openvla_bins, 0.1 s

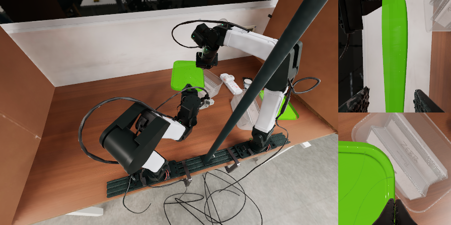R 184 -245 749, 4 15 99, 100 6 -6, 2. L 89 -108 654, 6 -77 64, -1 64 77, 40. Camera 667, 0 -61 -79

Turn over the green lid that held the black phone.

128 128 128 128 128 128 0 128 128 128 128 128 128 75
